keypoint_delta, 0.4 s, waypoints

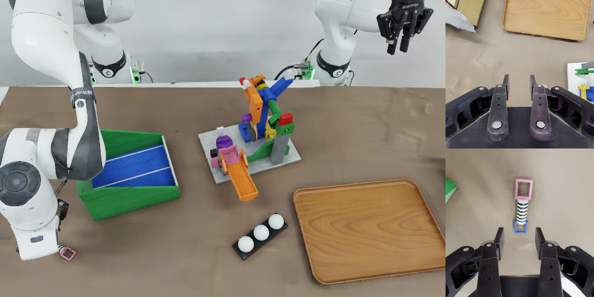R -400 821 316, -25 96 12, -43 0 -90, 42. L 448 556 708, 10 94 -32, -96 1 -27, 31. Camera 896, 2 82 58, 100 -2 0

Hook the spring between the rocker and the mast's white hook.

R497512496505500496503500507 L501499500496501499504501502
